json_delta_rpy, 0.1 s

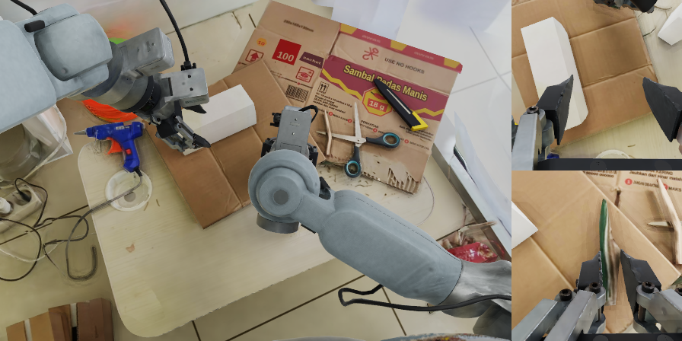R 515 -71 37, 54 -17 -82, -31 -95 -1, 16. L 506 81 163, 2 -45 -89, -100 -4 0, 58. Camera 131 47 982, 34 -4 -94, -13 -99 0

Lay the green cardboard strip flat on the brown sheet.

{"right": {"position": {"x": -0.2, "y": 1.9, "z": -2.3}, "rotation": {"roll": -0.1, "pitch": -0.1, "yaw": -0.6}, "grip": 0.00}, "left": {"grip": 0.64}}
